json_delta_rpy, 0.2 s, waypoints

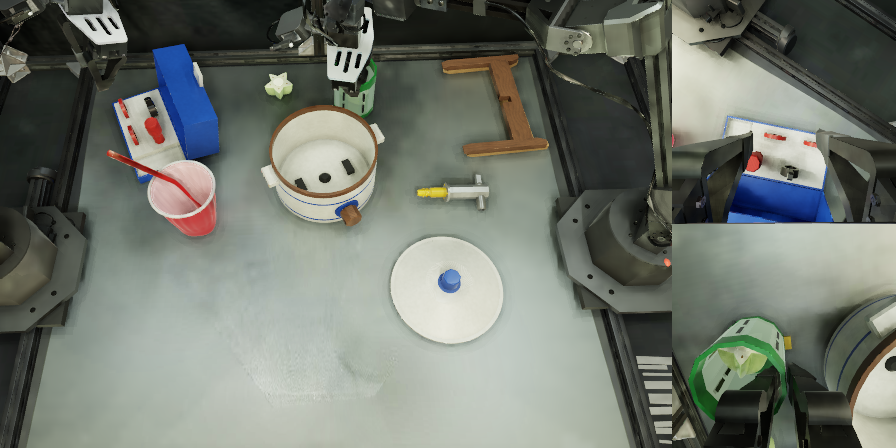R 278 -57 81, 0 1 -100, -98 21 0, 4. L 248 333 167, -25 37 -89, 83 56 1, 49. Camera -317 -14 778, 44 -1 -90, -3 -100 0

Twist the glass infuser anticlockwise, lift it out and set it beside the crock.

{"right": {"position": {"x": 0.1, "y": -0.2, "z": 0.0}, "rotation": {"roll": -0.1, "pitch": 0.2, "yaw": 0.0}, "grip": 0.00}, "left": {"position": {"x": -0.6, "y": -0.1, "z": 0.2}, "rotation": {"roll": -0.2, "pitch": 0.0, "yaw": -0.2}, "grip": 0.92}}
